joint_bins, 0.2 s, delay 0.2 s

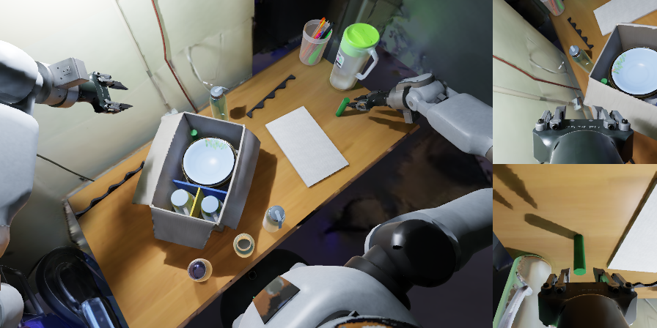R joints -151 16 91 80 -111 22 27, 363 -714 118, 62 -1 -79, 1 100 0, 42. L joints -39 -70 72 -49 -36 1 69, 693 -15 392, 23 -51 -83, -83 34 -44, 47. Camera 147 11 963, 30 -25 -92, -63 -77 0

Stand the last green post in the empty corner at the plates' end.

128 124 123 125 132 124 126 106 128 128 128 128 128 128 128 120
